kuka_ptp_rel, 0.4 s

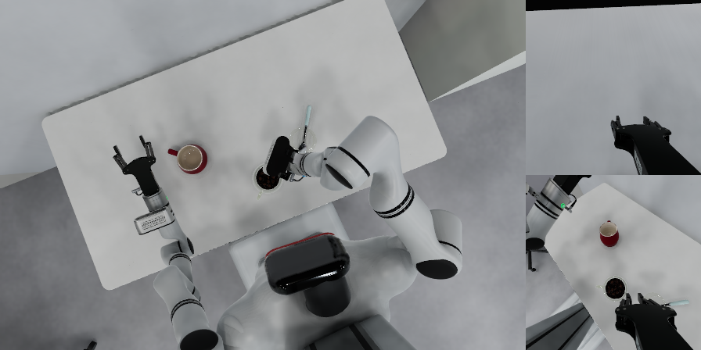R joints 123 87 -43 116 146 20 -169, 279 -72 155, 20 24 -95, 71 -71 -3, 21. L joints -25 -120 151 10 -76 87 1, 483 272 257, 95 -6 31, -3 -100 -9, 62. Camera 229 9 1301, 4 -2 -100, -42 -91 0

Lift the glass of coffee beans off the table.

R: PTP_REL {A1 3.98, A2 4.17, A3 0.12, A4 0.99, A5 4.14, A6 1.87, A7 0.75}
R: GRIP(20.4)
